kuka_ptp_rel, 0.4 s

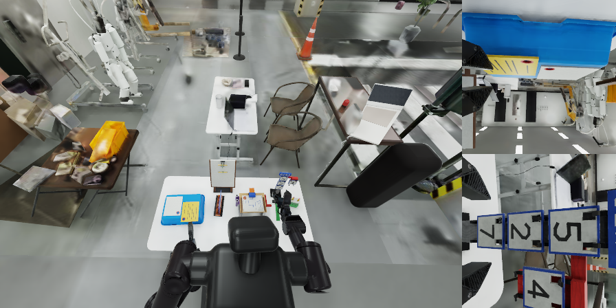R joints -4 -22 14 -76 -27 1 -12, 567 -323 165, 92 -9 -39, -9 -100 0, 80. L joints 29 22 -21 -87 123 -27 -38, 314 327 123, 96 20 -17, 17 3 98, 23. Camera -81 67 1420, 62 -1 -79, 1 -100 2

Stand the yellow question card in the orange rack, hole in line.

R: GRIP(80.4)
L: PTP_REL {A1 -6.31, A2 -3.50, A3 -0.59, A4 14.03, A5 1.29, A6 5.05, A7 -10.55}
L: GRIP(24.0)
